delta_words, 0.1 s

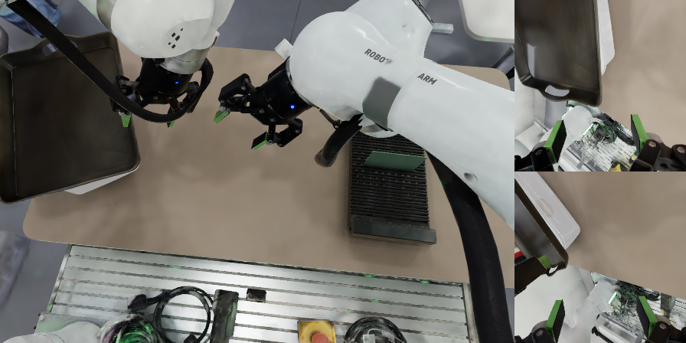R -40 541 298, -67 74 -10, 73 62 -28, 83. L -205 539 319, -48 86 -18, 81 51 30, 78. Camera 762, 0 93 37, 100 0 0

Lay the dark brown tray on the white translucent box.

R open 1 L right 5 up 7 away 3 tipaway 0 open 6
